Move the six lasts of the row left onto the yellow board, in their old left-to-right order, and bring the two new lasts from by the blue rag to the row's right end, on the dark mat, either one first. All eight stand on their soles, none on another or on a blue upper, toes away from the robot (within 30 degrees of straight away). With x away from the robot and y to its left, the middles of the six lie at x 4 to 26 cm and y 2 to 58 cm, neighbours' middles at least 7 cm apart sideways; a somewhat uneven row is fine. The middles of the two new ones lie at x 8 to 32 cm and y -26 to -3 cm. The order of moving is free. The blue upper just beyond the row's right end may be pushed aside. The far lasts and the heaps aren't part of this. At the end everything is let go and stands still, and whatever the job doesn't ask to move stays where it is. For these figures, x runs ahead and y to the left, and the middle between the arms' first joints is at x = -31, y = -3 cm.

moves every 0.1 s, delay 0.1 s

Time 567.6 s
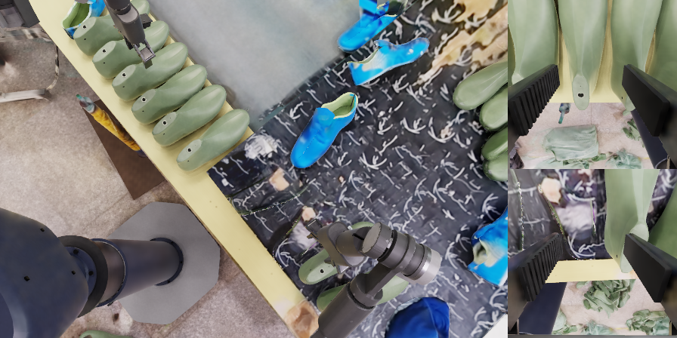C578 R538736251491600496557502418061e525703198 L422732376493600494565500424062e356678399

R511499482e504502488
R503500496
hold
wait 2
R500516500e496509495
R501545499e488523484
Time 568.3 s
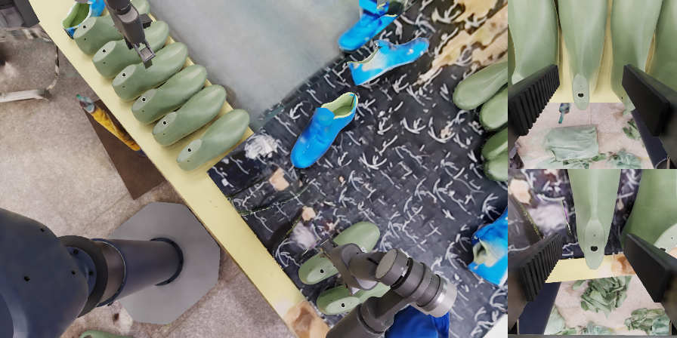C578 R543735243493600495555500417061e527704192 L422732376493600494565500424062e356678399

R499553496e486526481
R497530495e492515489
R498508497
hold
hold
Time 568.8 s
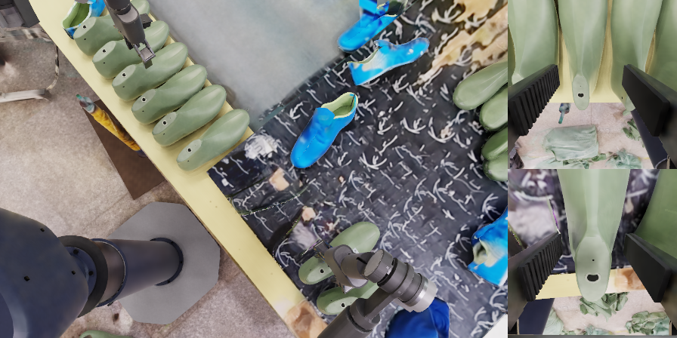C578 R542750242493600495555499417061e523712186 L422732376493600494565500424062e356678399

hold
R500500500500500500460
R500500500500500500460
R500500500500500500460
R500500500500500500461
R500500500500500500461
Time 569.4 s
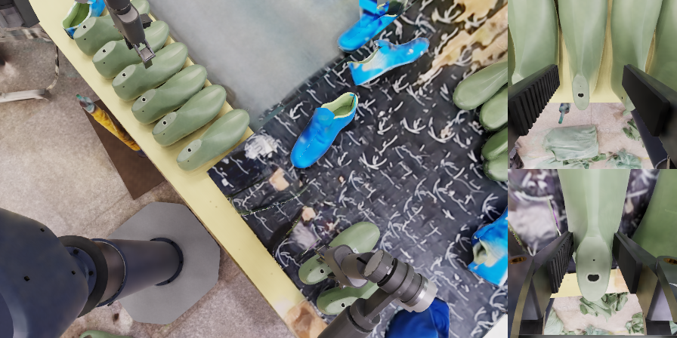C578 R542750242493600495555499417040e523711187 L422732376493600494565500424062e356678399

R500500500500500500461
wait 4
R501482501e506491507
R501448501e515473518
R502439502e517468520
R503465504e509481512
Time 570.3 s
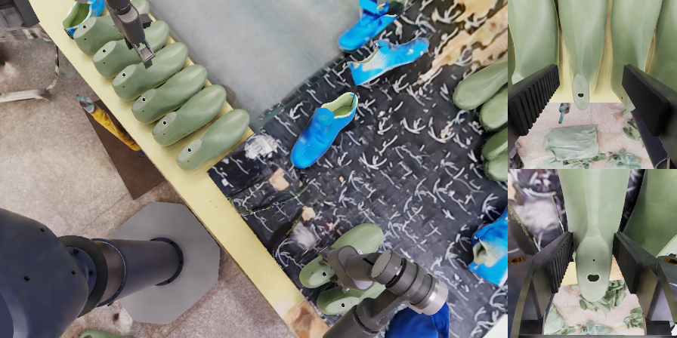C578 R542739241492599493555499417040e526707189 L422732376493600494565500424062e356678399

R502491503
hold
hold
hold
R493501511500500501490e497499508
R475505538501498503490e490497525
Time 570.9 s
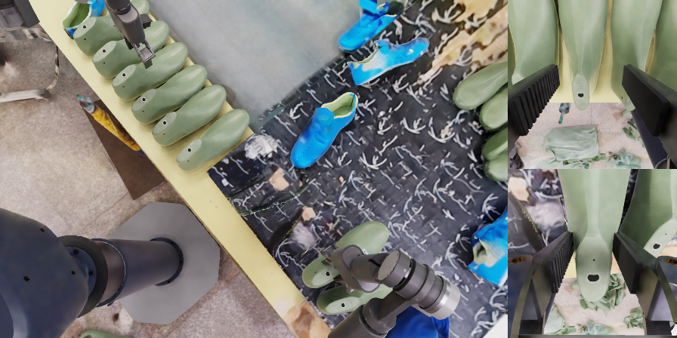C578 R542734243493600494555499416040e527703194 L422732376493600494565500424062e356678399

R449508571502495504490e480494547
R424508592501493504490e470488563
R406505597500491502490e462481571
R399502589500492499490e456476569
R403500573499493497490e456474560
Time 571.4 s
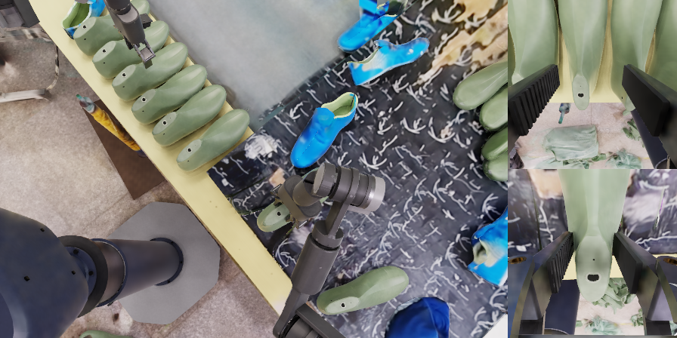C578 R510738281489599494560502420040e515698217 L422732376493600494565500424062e356678399

R420499552499494496490e461476546
R450498530500496497490e474484528
R479498512e489494511
R496499502
hold
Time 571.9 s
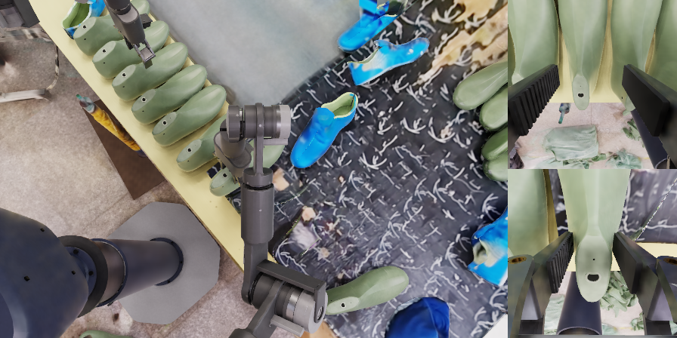C578 R482738300493600494565499424040e501690235 L422732376493600494565500424062e356678399

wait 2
R500513501e499506497
R500537501500498500490e498518491
R499543498e497521489
R499524496e498513493
R499506498
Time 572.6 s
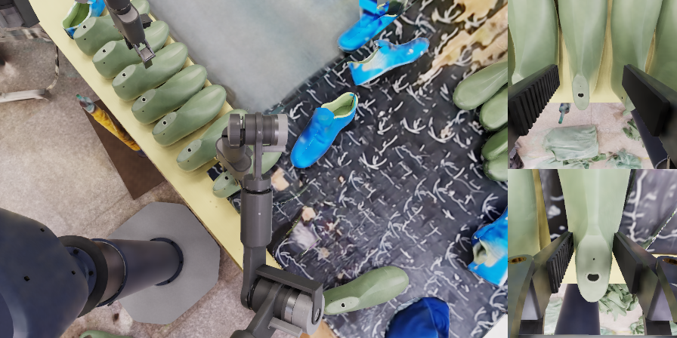C578 R482749300494600494567500425040e501695232 L422732376493600494565500424062e356678399

hold
hold
hold
R500500500500500500523
R500499500500500500523
R500493500500500500522
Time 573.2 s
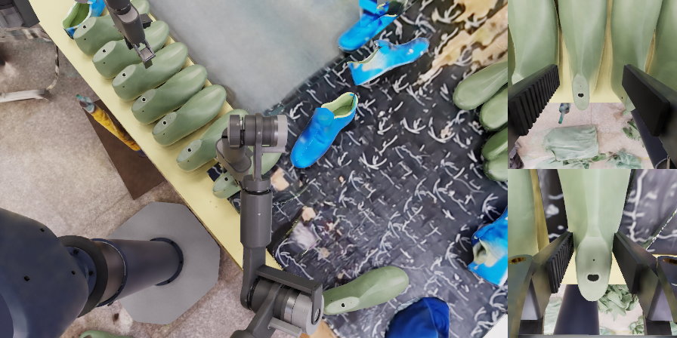C578 R482750299494600493567499426047e501696232 L422732376493600494565500424062e356678399

R500487500500499500509
R500485500
R500485501
R500485501e507487502
R500485501e508486502
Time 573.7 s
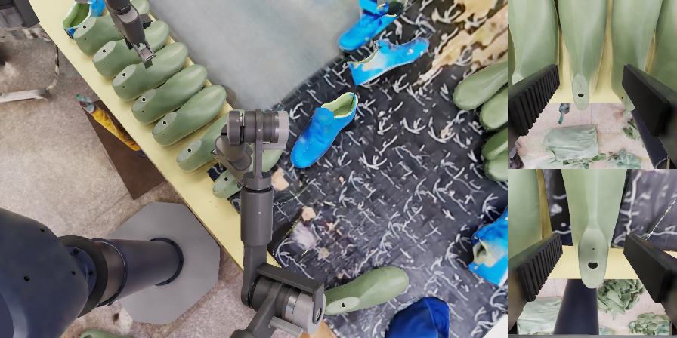C578 R482745300494600493567499426061e501693233 L422732376493600494565500424062e356678399

R503485500
R501489500
R501495500
hold
hold
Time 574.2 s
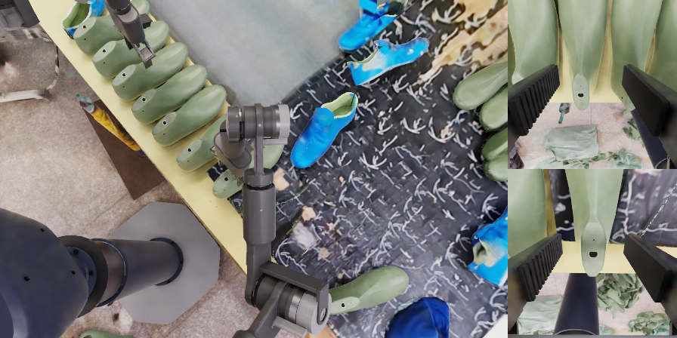C578 R482740300494600494567499426061e503689234 L422732376493600494565500424062e356678399

hold
R505499497500501501500e503503496
R521500488501503503500e512510486
R544501474502507505500e523520471
R567504456502511506500e532528455
R584505439503513505500e537531441
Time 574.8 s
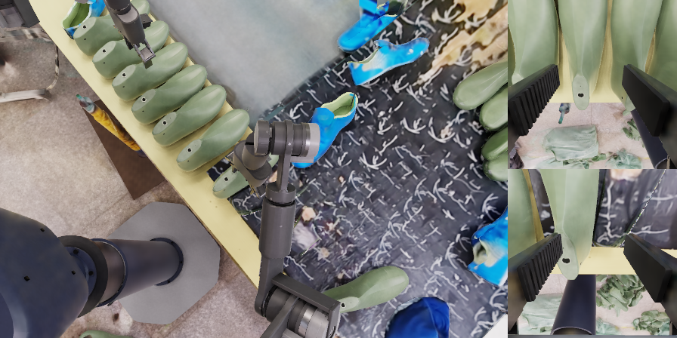C578 R490738295490599496564503423061e508692229 L422732376493600494565500424062e356678399

R594505421503516502500e537530430
R597504405501517498500e534526422
R592501395500517494500e529520420
R580496393498516492500e523513423
R563492401497513491500e518506432
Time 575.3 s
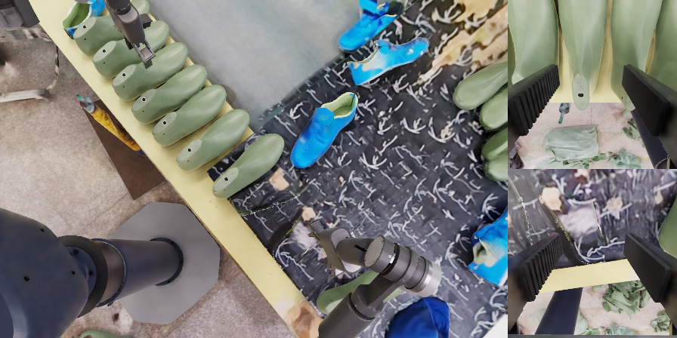C578 R539738249490599503541507409061e525706192 L422732376493600494565500424062e356678399

R545490422497510491500e512501446
R526493451497506494500e507499467
R510498479499503498500e503499486
R502500495
hold
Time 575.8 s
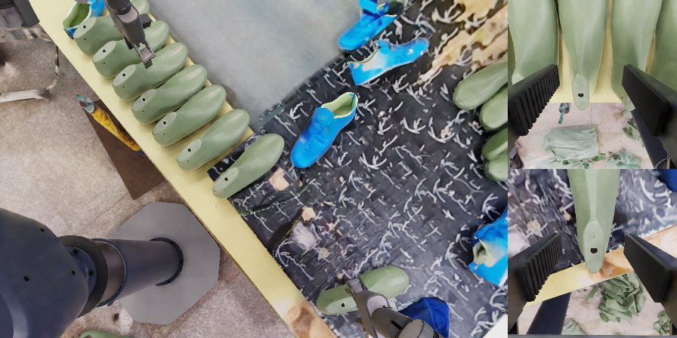C578 R555735222500600500530500405061e530708172 L422732376493600494565500424062e356678399

hold
hold
R501516501500499500500e495507495
R501545501e485521485
R498553498499498501500e481525483
R496530495e489514490
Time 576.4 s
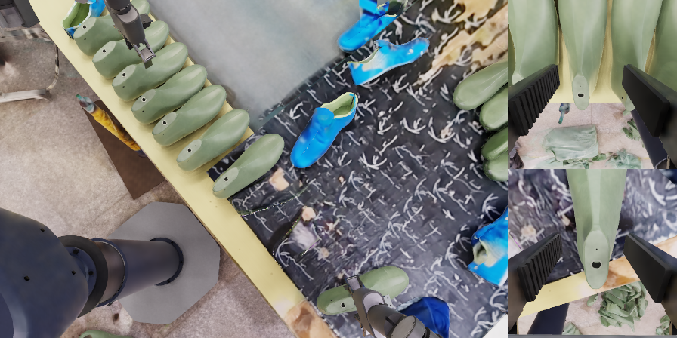C578 R556743223501600501531501405061e528711169 L422732376493600494565500424062e356678399

R498508498
hold
hold
hold
R500500500500500500460
R500500500500500500460
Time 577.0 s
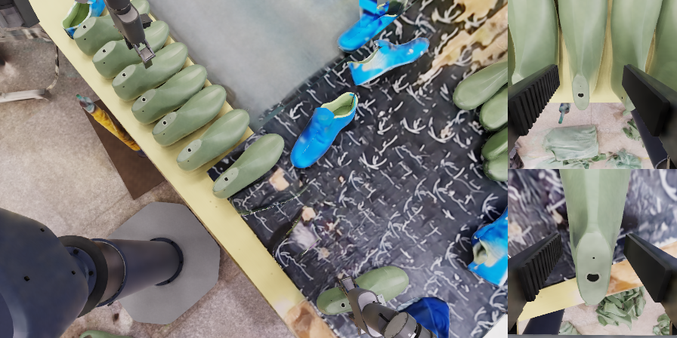C578 R555751222499600499532500405056e525714167 L422732376493600494565500424062e356678399

R500500500500500500460
R500500500500500500461
R500500499500500500461
R500500500500500500461
R500494500
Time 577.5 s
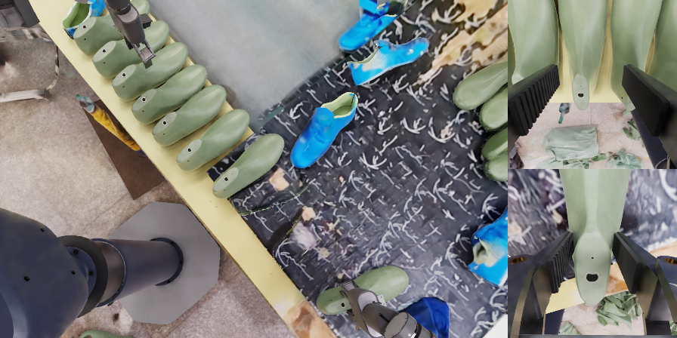C578 R555751222499600499532500405040e525714167 L422732376493600494565500424062e356678399

R500488500
R500485501
R501484501
R501484501
R501491501
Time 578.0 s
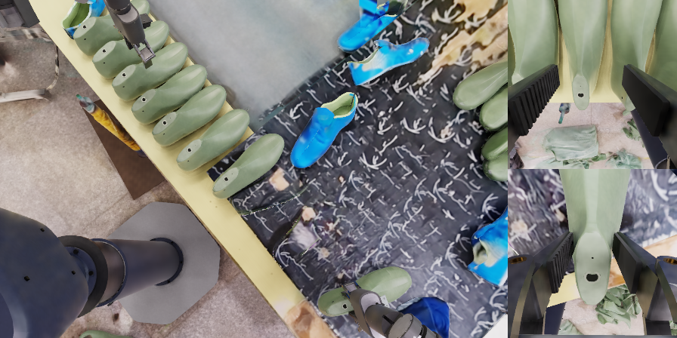C578 R555745222499600499532499405040e527712168 L422732376493600494565500424062e356678399

R501497501e504496496
Re503497495
R502499498
hold
hold
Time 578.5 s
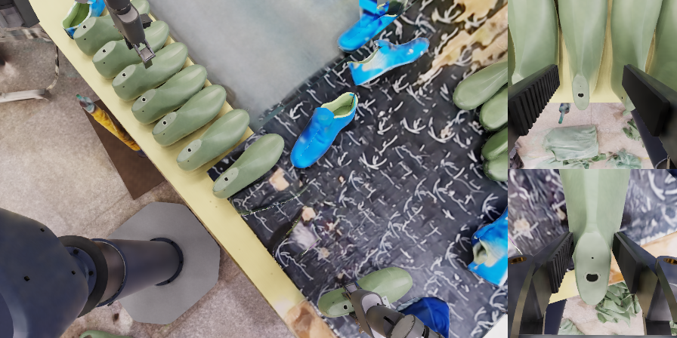C578 R555744221499600499532499405040e528710169 L422732376493600494565500424062e356678399

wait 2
R494502509500499500490e498501506
R477506532500495502490e494504524
R454508560501490504490e488506546
R434506581501485504490e481504563
R421500589501482502490e476499573
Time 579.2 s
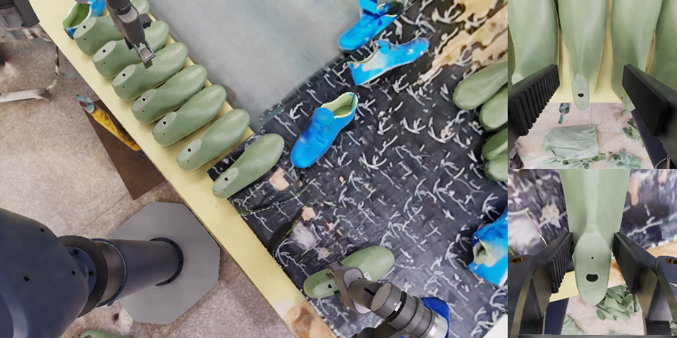C578 R543746237496600499540500408040e525711180 L422732376493600494565500424062e356678399

R416492586501481500490e472493574
R420487574501481497490e471488567
R434486556501484496490e474487553
R458490534501490497490e483491533
R483495514501496499490e493496513
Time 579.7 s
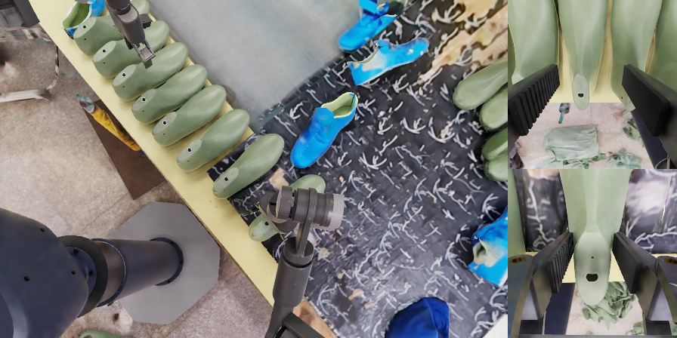C578 R506743272499600499565499424040e513708210 L422732376493600494565500424062e356678399

R496498503
hold
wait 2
R500509500e499505496
R500526500e496513489
R499531498e495515487
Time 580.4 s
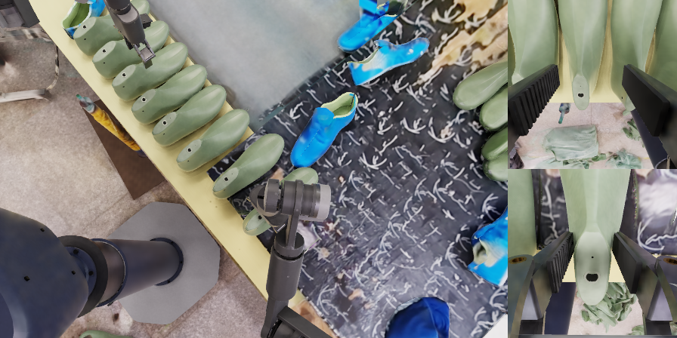C578 R504744275500600500566500425040e511708213 L422732376493600494565500424062e356678399

R499518497e497509493
R500505498
hold
hold
hold
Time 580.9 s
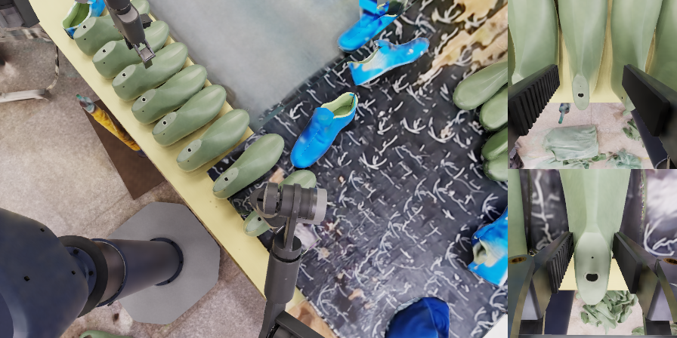C578 R504750274500600499567500425040e510712210 L422732376493600494565500424062e356678399

R500500500500501500523
R500499500500501500523
R500499500500500500522
R499500500500500500509
hold
hold
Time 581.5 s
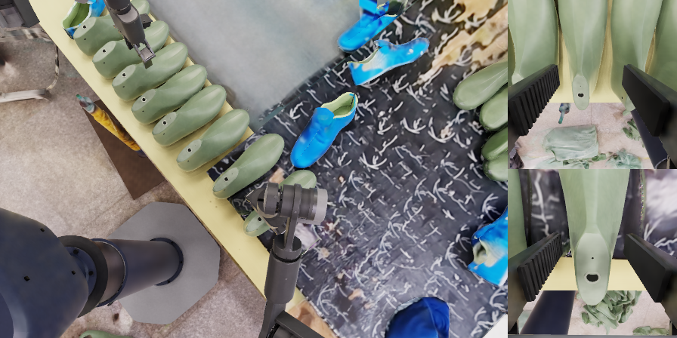C578 R504750274500600500566500425061e510711211 L422732376493600494565500424062e356678399

hold
R499476500e503489511
R495433497e507468528
R494423497e508462532
R497457502e504478518
R500490502
R500500500
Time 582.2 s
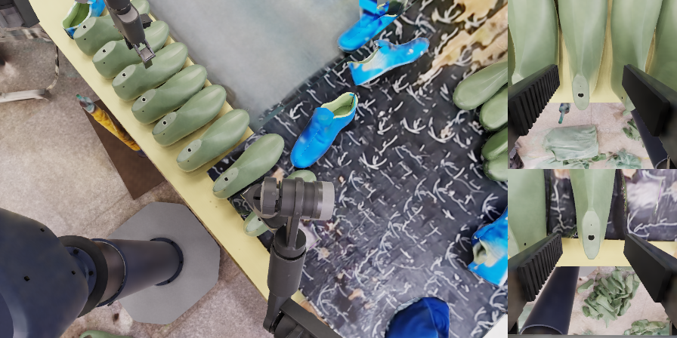C578 R503728273501600500565499424061e512701219 L422732376493600494565500424062e356678399

hold
hold
hold
hold
hold
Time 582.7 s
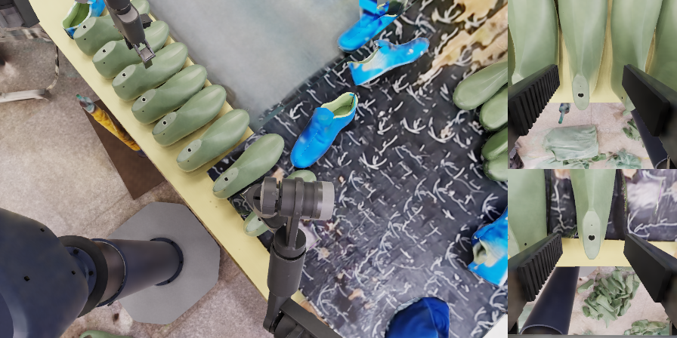C578 R503728273501600500565499424061e512701219 L422732376493600494565500424062e356678399

hold
hold
hold
hold
hold
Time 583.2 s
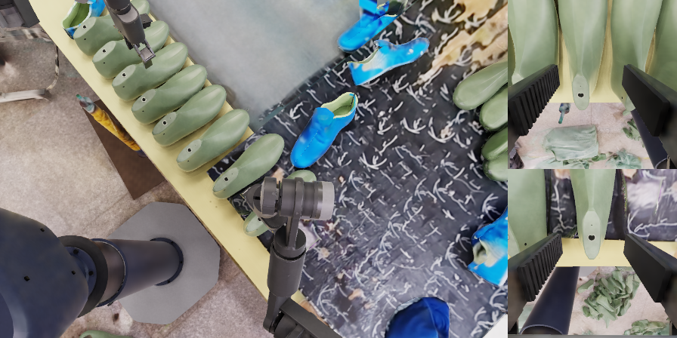C578 R503728273501600500565499424061e512701219 L422732376493600494565500424062e356678399

hold
hold
hold
hold
hold
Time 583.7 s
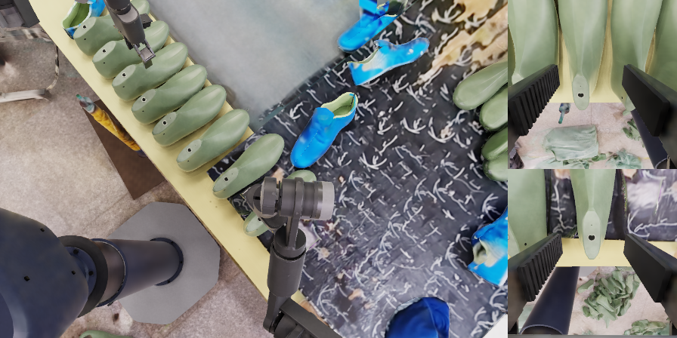C578 R503728273501600500565499424061e512701219 L422732376493600494565500424062e356678399

done
